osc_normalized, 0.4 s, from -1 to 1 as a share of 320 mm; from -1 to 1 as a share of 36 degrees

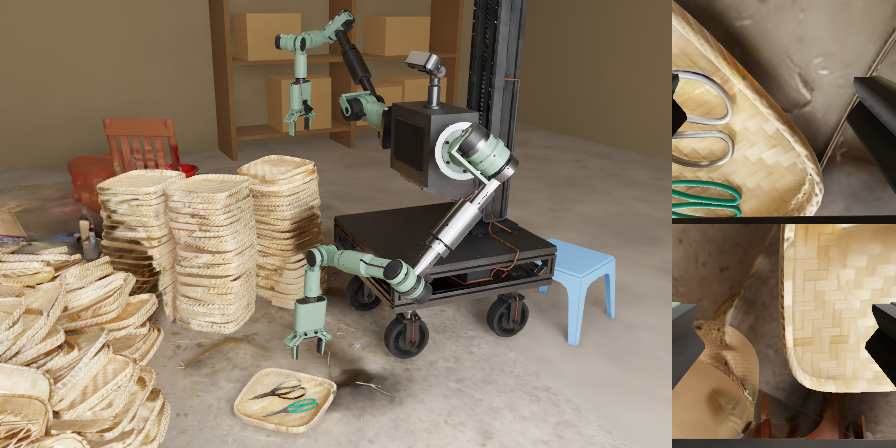R 250 -501 644, 0 -12 -99, 85 53 -6, 74. L 436 156 79, 7 -2 -100, -99 -12 -6, 74. Camera 895 1678 1094, -32 -88 -34, -94 34 0

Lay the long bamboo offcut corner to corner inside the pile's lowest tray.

[0.000, 0.000, 0.000, 0.000, 0.000, 0.000, -1.00, -0.190, 0.006, -0.150, 0.046, 0.089, -0.535, -0.99]
